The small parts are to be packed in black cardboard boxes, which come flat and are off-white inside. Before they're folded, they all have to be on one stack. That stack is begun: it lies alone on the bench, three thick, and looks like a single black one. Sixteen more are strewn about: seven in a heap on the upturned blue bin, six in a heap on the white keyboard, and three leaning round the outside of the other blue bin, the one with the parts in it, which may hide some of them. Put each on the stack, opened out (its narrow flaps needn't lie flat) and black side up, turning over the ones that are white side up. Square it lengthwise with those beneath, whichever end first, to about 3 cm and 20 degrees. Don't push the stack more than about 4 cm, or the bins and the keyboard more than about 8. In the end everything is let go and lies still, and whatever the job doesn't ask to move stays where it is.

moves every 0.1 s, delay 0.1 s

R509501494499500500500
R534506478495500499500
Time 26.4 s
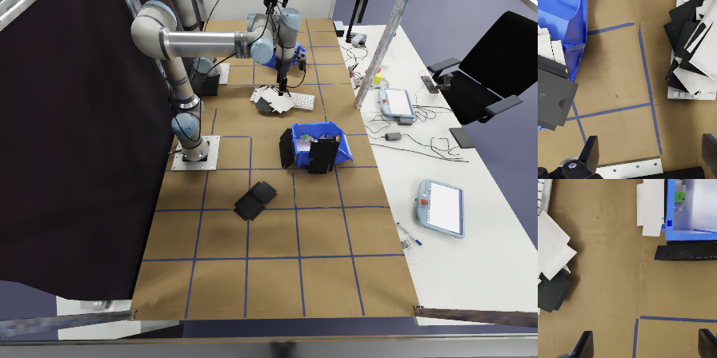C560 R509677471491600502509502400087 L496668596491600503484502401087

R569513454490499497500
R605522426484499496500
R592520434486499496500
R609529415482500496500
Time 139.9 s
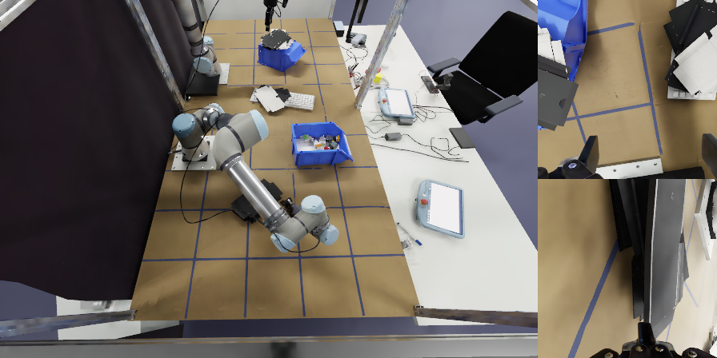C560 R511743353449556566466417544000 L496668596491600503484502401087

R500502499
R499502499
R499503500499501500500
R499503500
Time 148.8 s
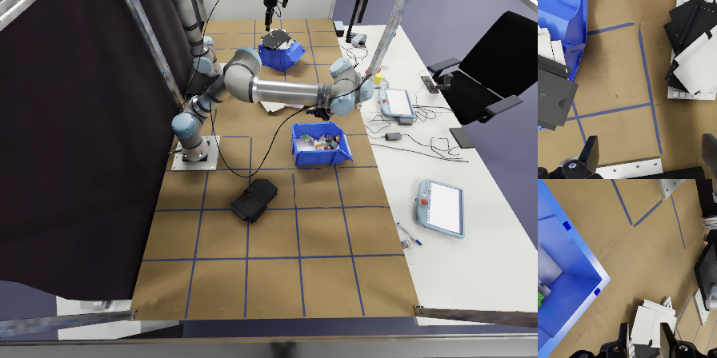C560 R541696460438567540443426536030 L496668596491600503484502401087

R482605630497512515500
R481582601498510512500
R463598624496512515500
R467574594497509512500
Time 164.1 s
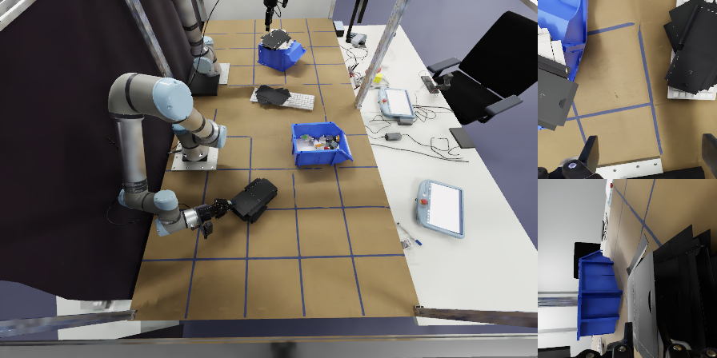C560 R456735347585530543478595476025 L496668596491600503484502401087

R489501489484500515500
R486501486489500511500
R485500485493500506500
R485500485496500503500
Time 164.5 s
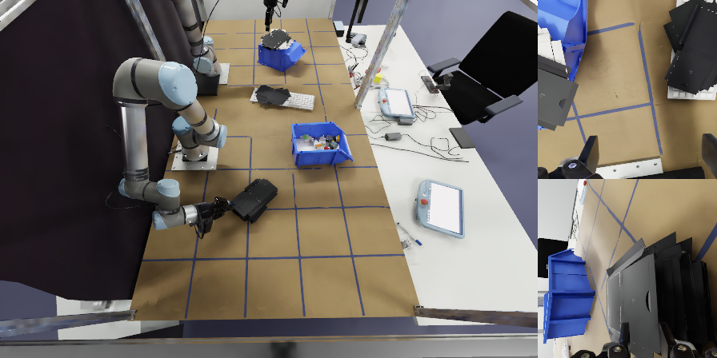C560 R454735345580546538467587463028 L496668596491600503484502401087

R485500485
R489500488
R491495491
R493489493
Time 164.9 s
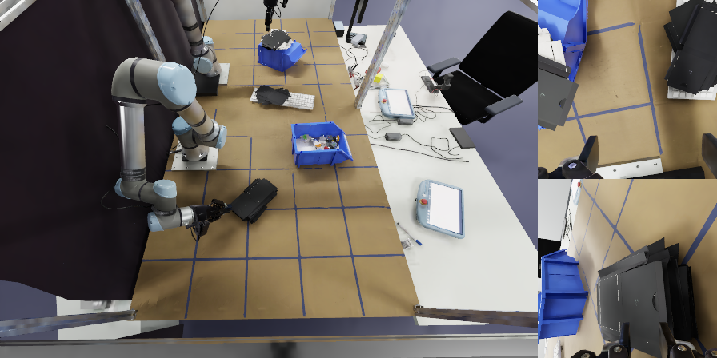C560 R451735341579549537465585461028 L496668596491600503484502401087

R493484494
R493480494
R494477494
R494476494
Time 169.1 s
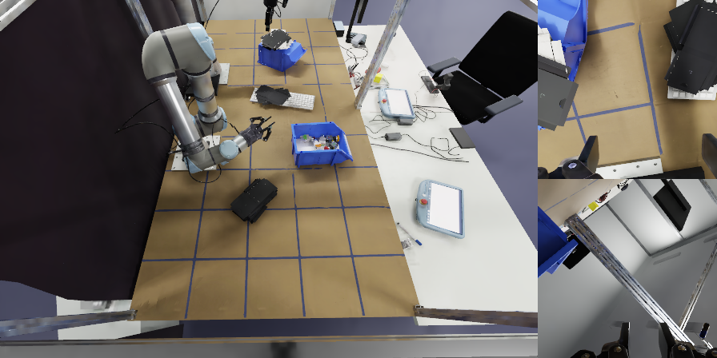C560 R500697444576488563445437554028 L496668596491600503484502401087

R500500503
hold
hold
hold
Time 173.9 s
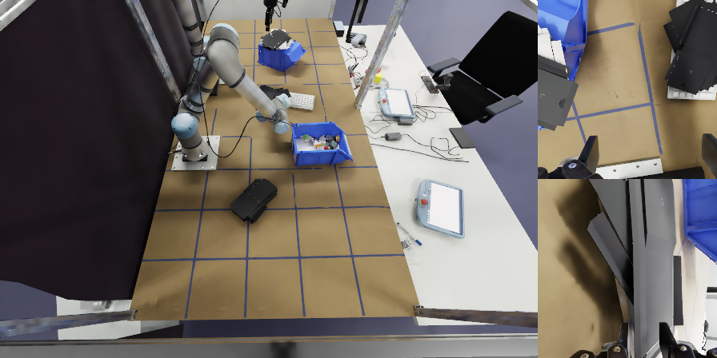C560 R510749535529546584524412541022 L496668596491600503484502401087

R499489500506500497495
R499489499506500496495
R499484499507500496492
R500481500508500495494
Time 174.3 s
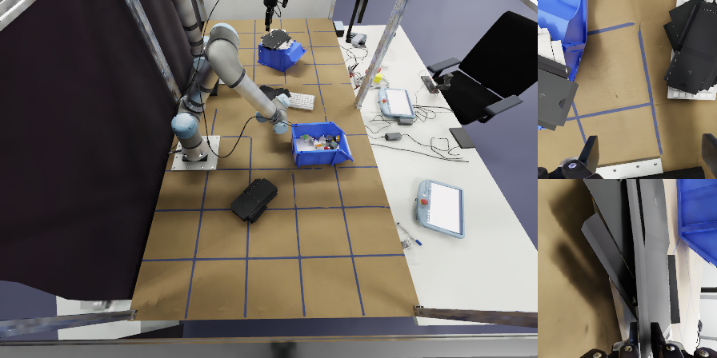C560 R510748535530543585522410538013 L496668596491600503484502401087

R500483501507500496500
R500482502508500495494
R501481503509500495495
R500484502507500495492
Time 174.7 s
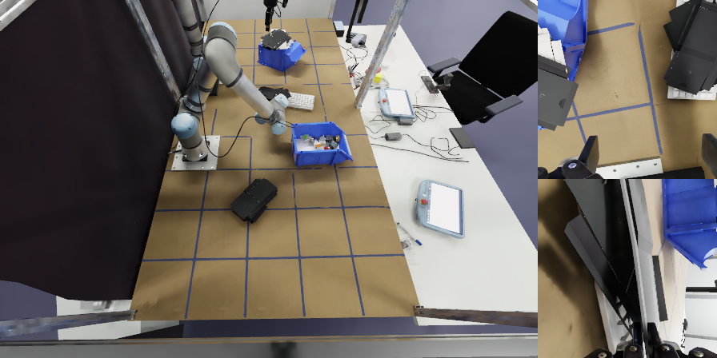C560 R510744535531537588519407532008 L496668596491600503484502401087

R500487502505500497492
R499485500505500497493
R498483498506500496495
R498481497506500496500
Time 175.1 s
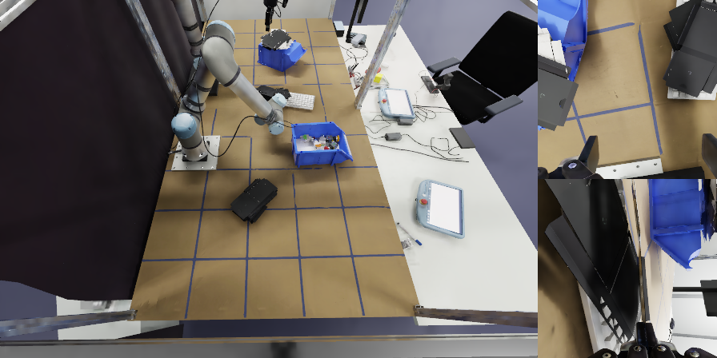C560 R510740536533531589516405527002 L496668596491600503484502401087

R497479496507500495500
R497478496508500495500
R497478496508500495500
R497484497506500496499
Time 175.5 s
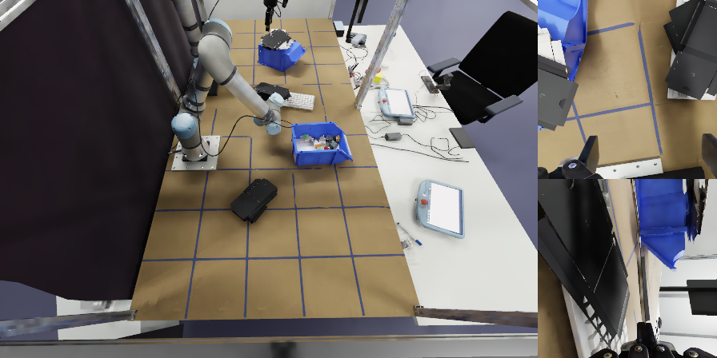C560 R510735535534524591513403521001 L496668596491600503484502401087

R498489498504499497499
R498494499
R499497499
R499498500
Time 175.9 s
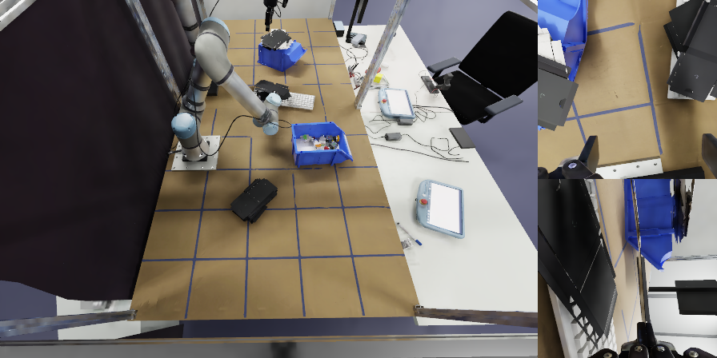C560 R510732534534520592510402517001 L496668596491600503484502401087

hold
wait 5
R501499496501500500499
R505494485503500500498
R511486469507500499499
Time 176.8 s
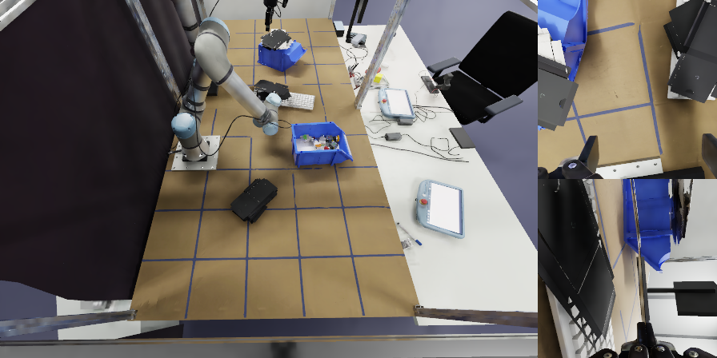C560 R509732534534519592509402517001 L496668596491600503484502401087

R515478449510499498499
R517470428513498497499
R515465409515497496499
R510461394516496495499
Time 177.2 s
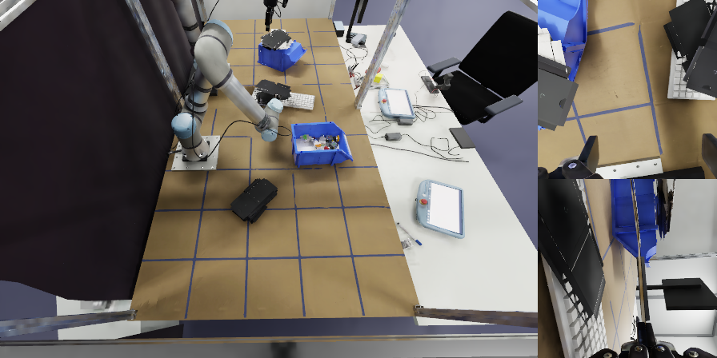C560 R513727523533512594508401510001 L496668596491600503484502401087

R502461384516496493499
R492463381515495493498
R482468384513495492498
R475473394510495493499
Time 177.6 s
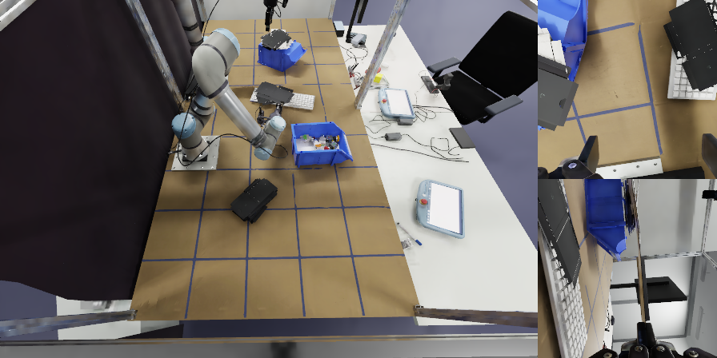C560 R515718497530497595503400496001 L496668596491600503484502401087

R473479410508495493498
R477485433505496495498
R483491456503497497498
R490495474502499498498
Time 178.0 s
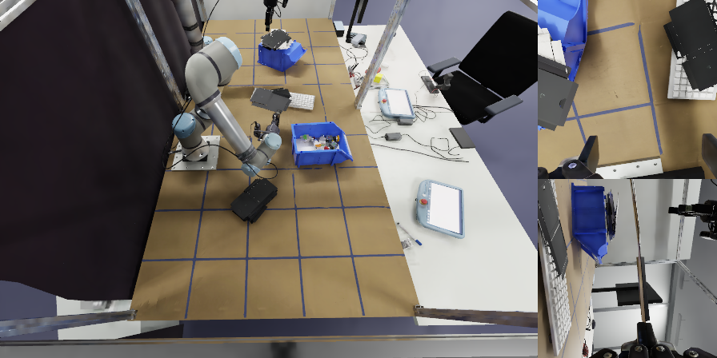C560 R509712475526488596498401489001 L496668596491600503484502401087

R495498486
R498499493
R500500497
hold
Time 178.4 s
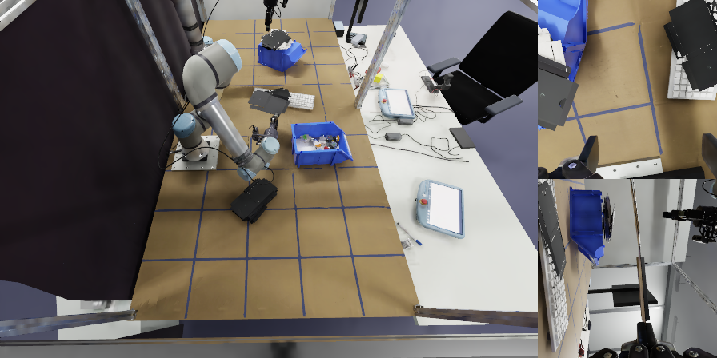C560 R507711470525487596496401487001 L496668596491600503484502401087

hold
hold
R501500499500499500498
R501498494500496499498
R500497487500492497499
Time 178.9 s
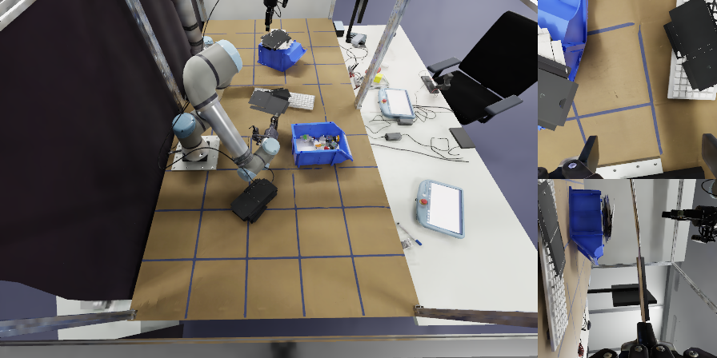C560 R507711469525487596496401487001 L496668596491600503484502401087

R499495478499487495498
R498495467498482493498
R496496455497476491498
R494500443495471490498
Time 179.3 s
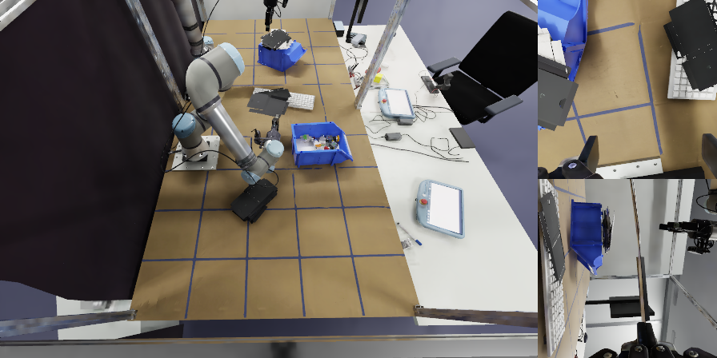C560 R507710465515486598494401487001 L496668596491600503484502401087

R491504430493467489499
R488509418491464489498
R485515406488462490498
R484521394485460491499
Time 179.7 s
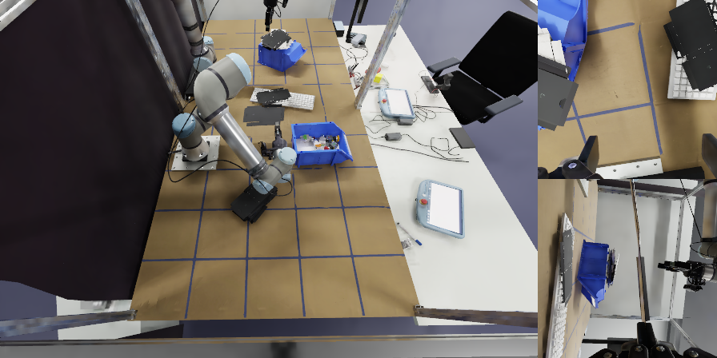C560 R506710449488491599488401489001 L496668596491600503484502401087

R483525384482459492498
R484529375479459493499
R485530370476460494499
R490523399481471495499
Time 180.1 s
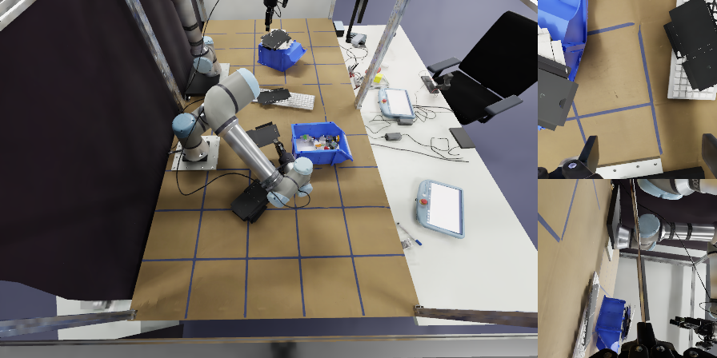C560 R502716423455506589483401498001 L496668596491600503484502401087

R492522398480472496498
R494520398480474497498
R495519394478474498498
R497517395478475498499
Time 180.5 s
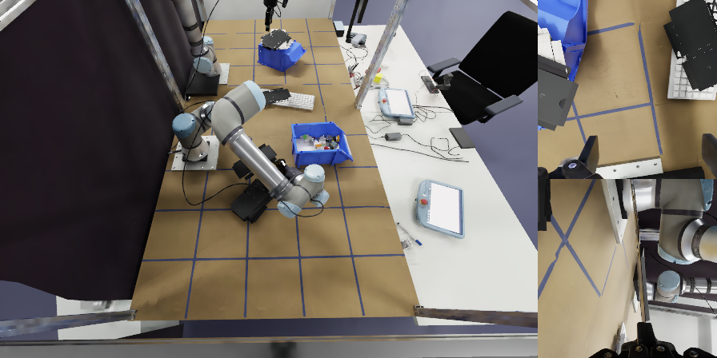C560 R500721397435521573478403509001 L496668596491600503484502401087

R498514404479478499498
R499510419482482499498
R500507440487487499498
R500504461491492499498
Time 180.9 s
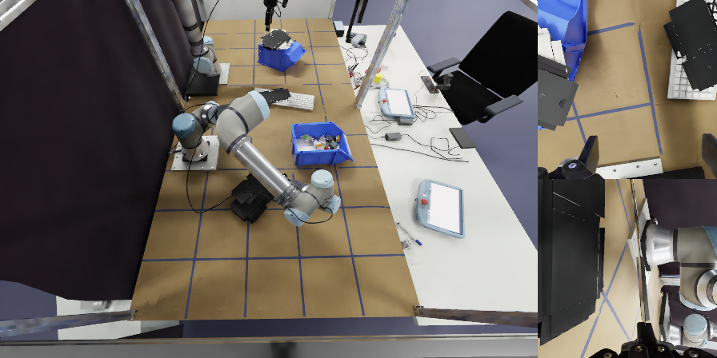C560 R499725374423533555474406521001 L496668596491600503484502401087

R500502478495496500498
R500501489497498500498
R500501495
R500500498
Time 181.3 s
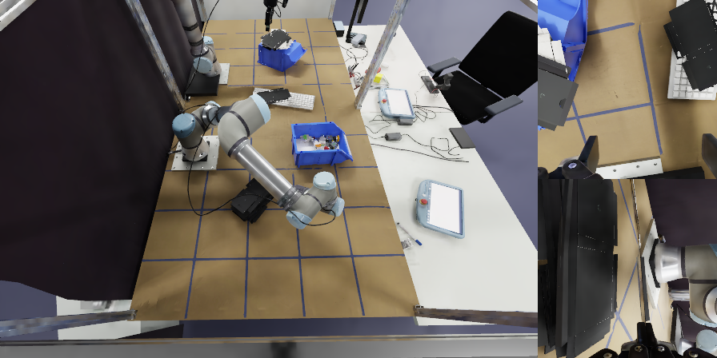C560 R499726366421536549472407525001 L496668596491600503484502401087

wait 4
R501506500
R500512500
R500518500
R500522501
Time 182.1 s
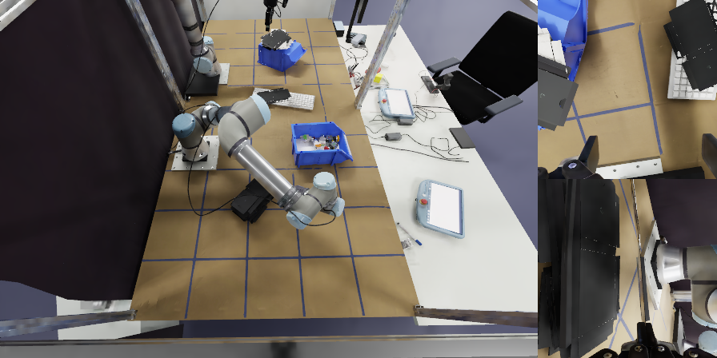C560 R499727366421537548472407526001 L496668596491600503484502401087

R500524501
R500519501
R500515501
R500511501
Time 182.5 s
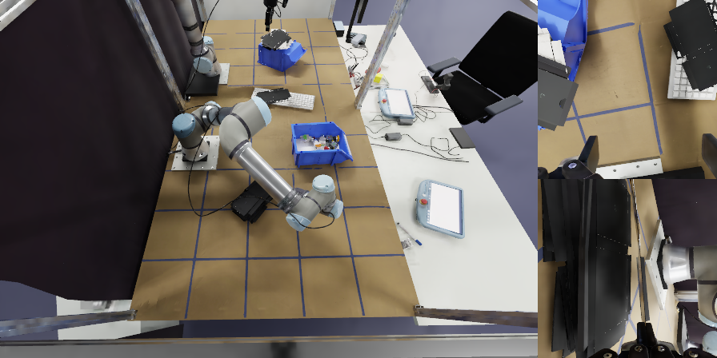C560 R500732366421537548472407526001 L496668596491600503484502401087

R500508501501500500527
R500507501501500500526
R500505501495500494526
R500504501490500489526
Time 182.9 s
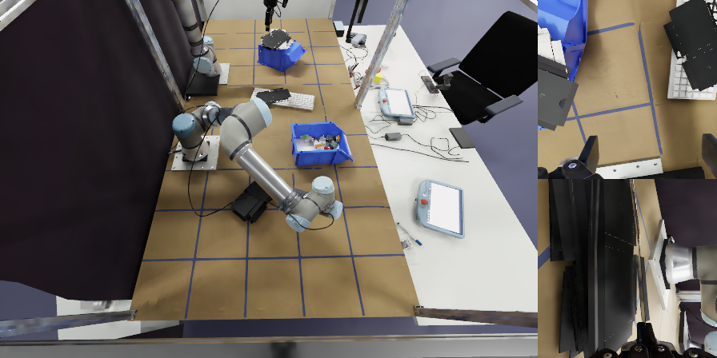C560 R500734366421537548472407526005 L496668596491600503484502401087

R504503497485500483519
R508501494482500480505
R512500490485500483500
R515499487490500488500
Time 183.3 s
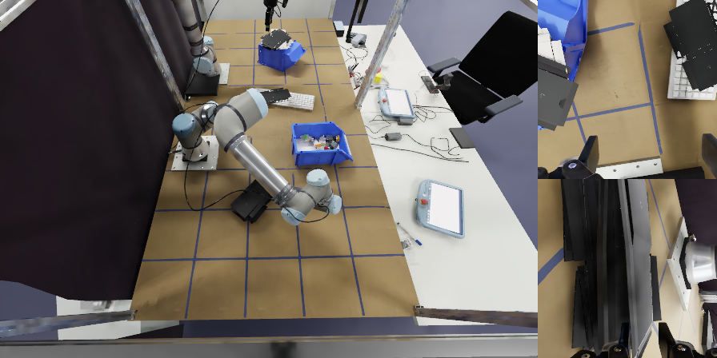C560 R500735365426551543462415535027 L496668596491600503484502401087

R516499486494500493500
R515499486497500497500
R515499487
R511500490
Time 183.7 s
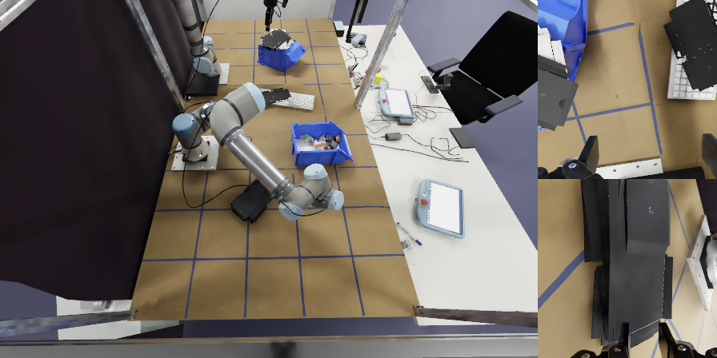C560 R504735362430560539455421541027 L496668596491600503484502401087

R509494493
R507489494
R506484495
R506480495
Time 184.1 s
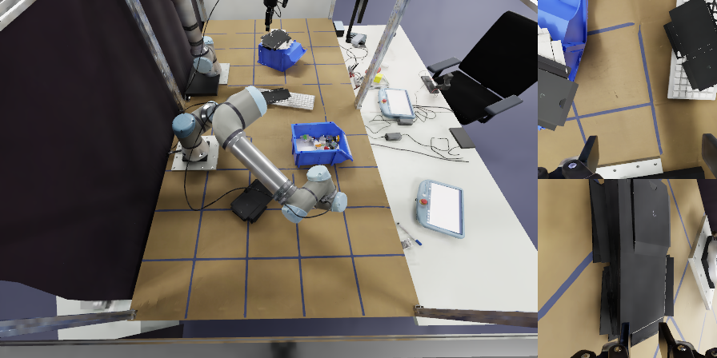C560 R507734359430560539455421541027 L496668596491600503484502401087

R506478495
R506477495
R504482496
R503487498
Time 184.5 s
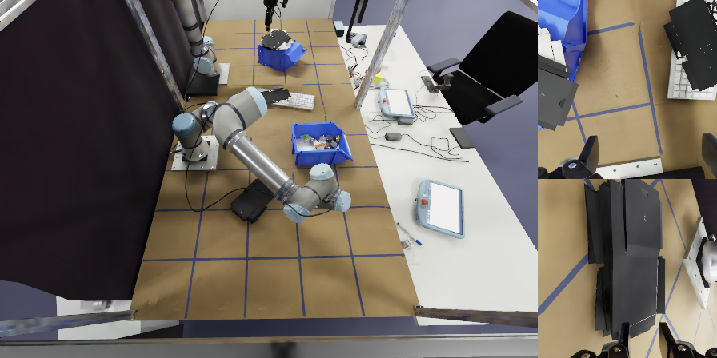C560 R508729358430560539455421541027 L496668596491600503484502401087

R502493499
R501496500
hold
hold
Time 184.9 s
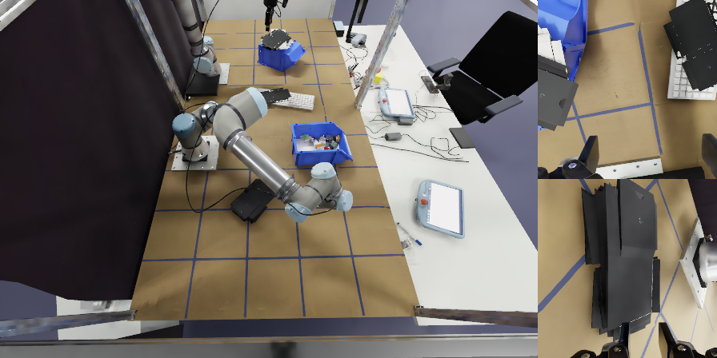C560 R509726358430560539455421541027 L496668596491600503484502401087

hold
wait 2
R501500504500500499500
R505497515497502498500
R510493532493504496500
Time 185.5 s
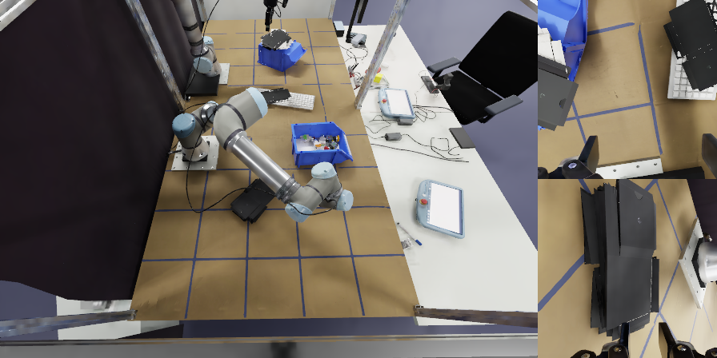C560 R509726358430560539455421541027 L496668596491600503484502401087

R515488553489506493500
R519484574486508490500
R519482595483510487500
R515481613482512484500
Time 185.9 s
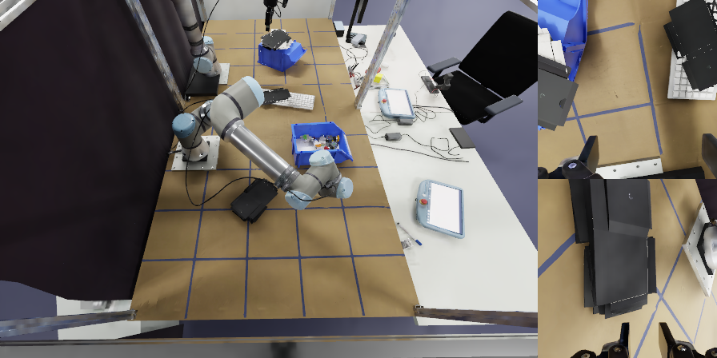C560 R512724369435566537453426549027 L496668596491600503484502401087

R508481627482514482500
R503486601487511486500
R495488607488512484500
R487490611490512484500
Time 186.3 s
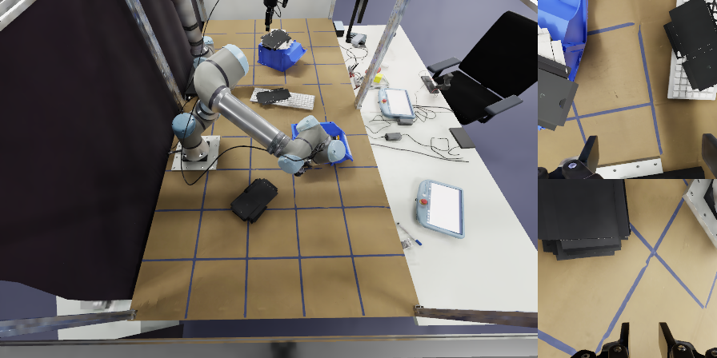C560 R515720396448579533450441563027 L496668596491600503484502401087

R479492620490513482500
R471495624492514481500
R466498618494513481500
R463500605496512483500
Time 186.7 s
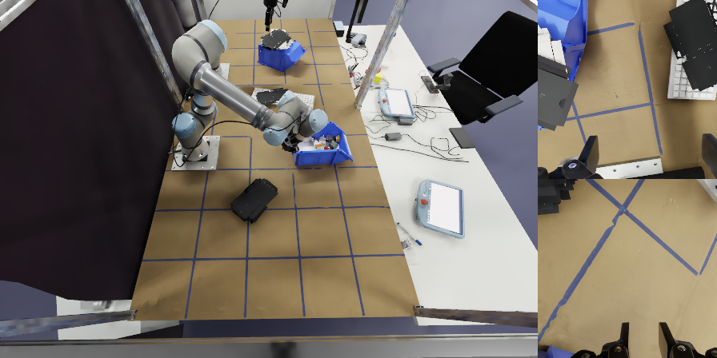C560 R511718424463588531450454573027 L496668596491600503484502401087

R465502587498510486500
R472502564499507490500
R481502541500505493500
R488501524500503496500
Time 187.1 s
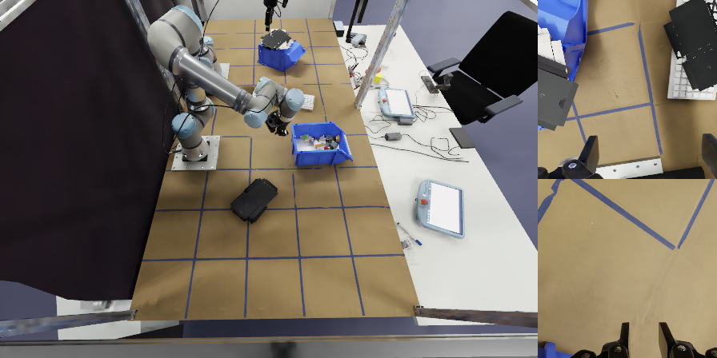C560 R503718445477592531451461578027 L496668596491600503484502401087

R494501512
R497500506
R498500503
hold
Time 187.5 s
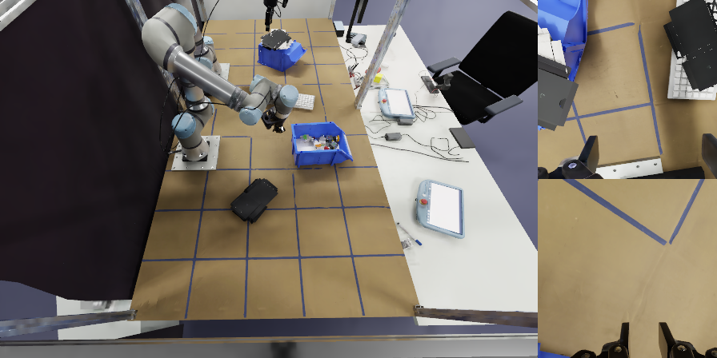C560 R501718450479593531452463579027 L496668596491600503484502401087

hold
hold
hold
R502503504501500500500
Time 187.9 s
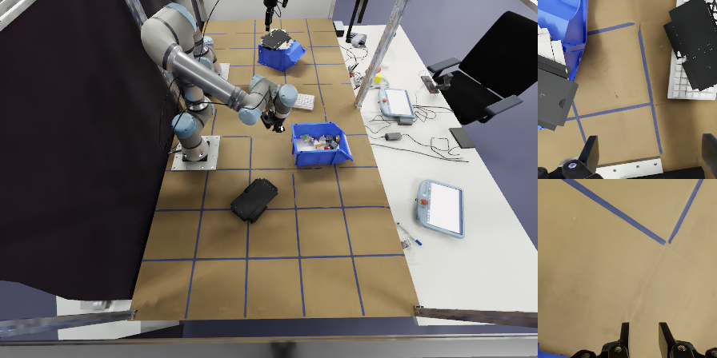C560 R500718450480593531452463579027 L496668596491600503484502401087

R507513519504503499500
R512528540508507498500
R516543566513512497500
R515554591518516497500
R509560613523518498500
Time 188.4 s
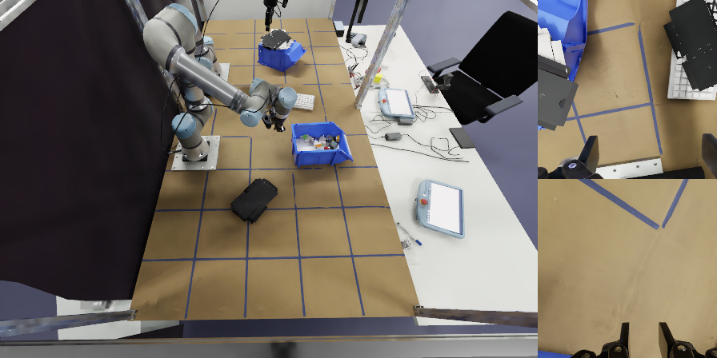C560 R503724459483591538455459579027 L496668596491600503484502401087

R504547593519515499500
R494544602522515501500
R482538607525515503500
R470533615528515506500
